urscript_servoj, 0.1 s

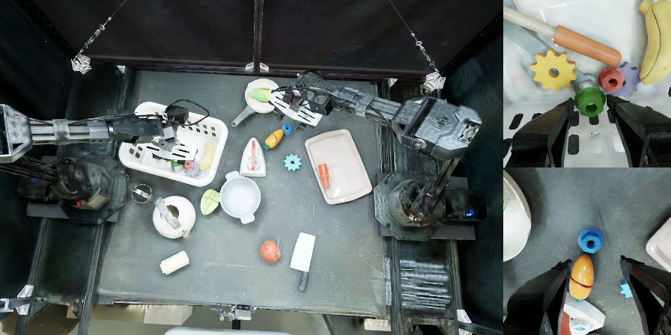R joints -34 20 8 0 62 87, 226 -110 56, 0 0 -100, -50 -87 0, 49. L joints 21 -6 42 0 53 -58, 92 222 62, 1 -1 -100, -20 -98 1, 34. Camera -164 -11 962, 26 1 -97, 5 -100 0
servoj([-0.5957, 0.3468, 0.1337, 0.0070, 1.0796, 1.5126]) # right
rq_move(46) # right
servoj([0.3724, -0.1097, 0.7366, 0.0081, 0.9313, -1.0133]) # left
rq_move(113) # left

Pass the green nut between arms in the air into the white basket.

servoj([-0.5983, 0.3544, 0.1257, 0.0090, 1.0773, 1.5265]) # right
rq_move(43) # right
servoj([0.3820, -0.0851, 0.7476, 0.0113, 0.9236, -1.0200]) # left
rq_move(159) # left
